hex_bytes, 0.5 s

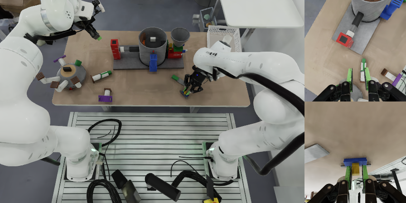R 225 979 527, -40 87 -30, 60 0 -80, 19. L -264 707 696, 29 93 22, 55 3 -83, 22. Camera 1009, 2 91 43, 100 -2 0

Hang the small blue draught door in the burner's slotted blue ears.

7897D66EA8137FC828FFD800800800800800800BD3
